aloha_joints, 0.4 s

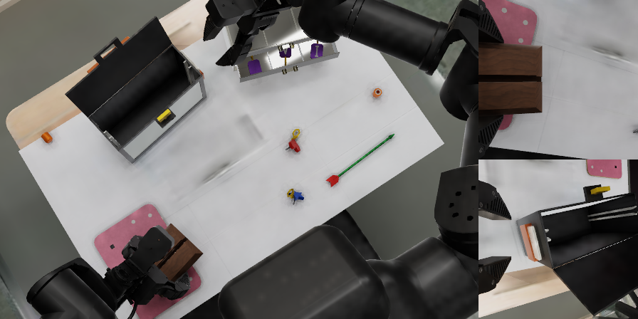R joints -45 -46 53 -86 -10 28 65, 520 -165 153, 7 51 -86, 100 -9 3, 50. L joints -53 67 -94 -133 47 54 -2, 225 145 57, 7 -30 -95, -97 -25 1, 90. Camera 145 22 1338, 14 -9 -99, -54 -84 0
[-0.921, 1.172, -1.644, -2.323, 0.825, 0.942, -0.030, 0.83, -0.782, -0.805, 0.919, -1.502, -0.171, 0.482, 1.128, 0.46]

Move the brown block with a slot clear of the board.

[-0.913, 0.997, -1.548, -2.225, 0.993, 1.035, 0.098, 0.45, -0.633, -0.892, 0.815, -1.664, -0.282, 0.591, 0.963, 0.46]
